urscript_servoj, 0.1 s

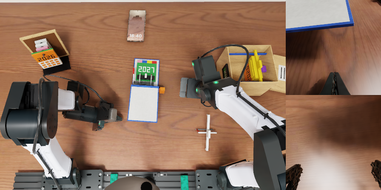R joints 17 88 46 -25 6 20, 322 -179 66, 39 -1 -92, -7 -100 -2, 93. L joints -1 110 35 -24 62 100, 214 110 29, -6 -88 -47, -100 7 0, 0. Camera 3 20 883, 34 0 -94, 0 -100 0
servoj([0.2989, 1.5335, 0.7997, -0.4355, 0.1103, 0.3451]) # right
rq_move(1) # right
servoj([-0.0115, 1.9115, 0.6194, -0.4190, 1.0859, 1.7438]) # left
rq_move(255) # left

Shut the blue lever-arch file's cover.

servoj([-0.0120, 1.9126, 0.6194, -0.4183, 1.0867, 1.7438]) # left
